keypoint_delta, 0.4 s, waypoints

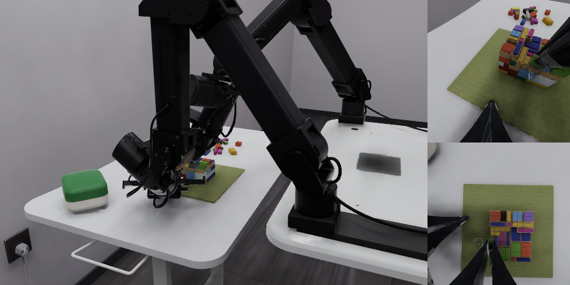R -47 344 841, -40 90 17, 39 0 92, 7. L -104 397 797, 1 55 84, 100 -1 0, 0. Camera 409, 0 34 94, 100 0 0

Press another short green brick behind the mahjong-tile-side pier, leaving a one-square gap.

R504515502515506506511505497 L503506497497511493498512492
